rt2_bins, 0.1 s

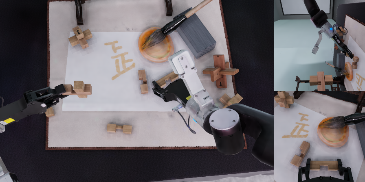R 444 -76 24, 69 40 -61, 49 -87 -1, 61. L 367 166 185, 39 -92 0, 1 0 -100, 17. Camera 143 -5 860, 31 1 -95, -3 -100 -2

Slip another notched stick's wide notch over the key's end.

0 129 128 137 128 127 128 184 128 128 128 128 128 128 255
